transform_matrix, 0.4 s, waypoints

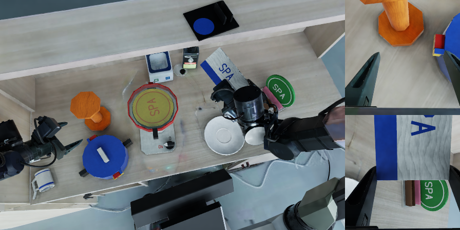R 359 -274 214, 80 -28 -53, 14 -78 62, 76. L 439 245 96, 39 -68 -62, -90 -43 -9, 74. Camera 140 0 792, 34 -12 -93, -32 -95 0
right matrix: 0.587 0.136 0.798 0.359 0.565 -0.775 -0.283 -0.274 0.580 0.617 -0.532 0.214; gripper: 0.076
left matrix: 0.204 -0.899 0.388 0.439 -0.590 -0.429 -0.684 0.245 0.781 -0.089 -0.618 0.096; gripper: 0.074

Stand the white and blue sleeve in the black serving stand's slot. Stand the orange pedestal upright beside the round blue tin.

right matrix: 0.543 0.056 0.838 0.386 0.640 -0.674 -0.369 -0.272 0.545 0.736 -0.402 0.289; gripper: 0.065
left matrix: 0.236 -0.916 0.325 0.421 -0.733 -0.388 -0.559 0.270 0.638 -0.106 -0.763 0.095; gripper: 0.075
